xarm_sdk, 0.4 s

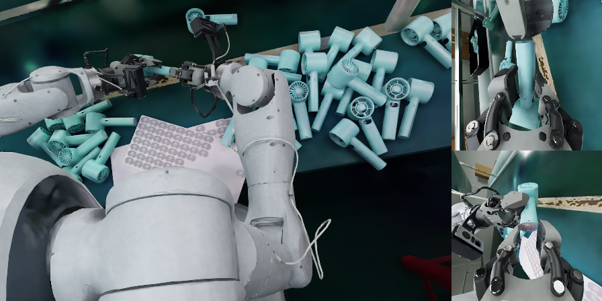R 394 -157 154, 53 78 -35, 20 -51 -83, 26. L 426 -102 131, 30 -81 -50, -70 17 -69, 25. Camera 12 -343 800, 24 14 -96, -15 -97 -18
right.set_servo_cartesian([394.3, -157.1, 153.7, -112.7, -25.3, -24.0])
right.set_gripper_position(183)
left.set_servo_cartesian([426.0, -102.2, 130.7, -126.1, -31.0, -139.2])
left.set_gripper_position(177)

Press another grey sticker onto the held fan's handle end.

right.set_servo_cartesian([394.4, -157.3, 154.4, -112.6, -25.3, -24.1])
right.set_gripper_position(243)
left.set_servo_cartesian([426.7, -102.3, 131.4, -125.8, -31.3, -139.8])
left.set_gripper_position(69)
